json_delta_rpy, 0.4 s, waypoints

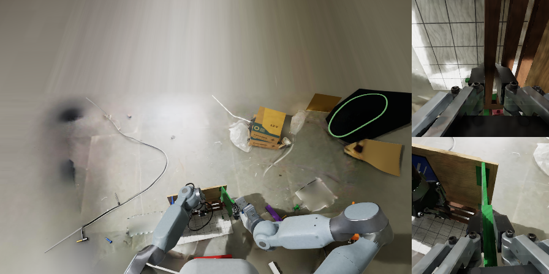R 442 -87 252, 63 35 -69, 52 -86 3, 12. L 446 34 71, 5 -26 -96, 98 20 -1, 12. Camera 41 14 1564, 50 2 -87, 1 -100 -2

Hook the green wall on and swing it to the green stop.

{"right": {"position": {"x": -5.1, "y": 10.4, "z": -1.0}, "rotation": {"roll": -0.1, "pitch": -0.1, "yaw": -5.6}, "grip": 0.00}, "left": {"position": {"x": 0.0, "y": 0.0, "z": 0.2}, "grip": 0.00}}
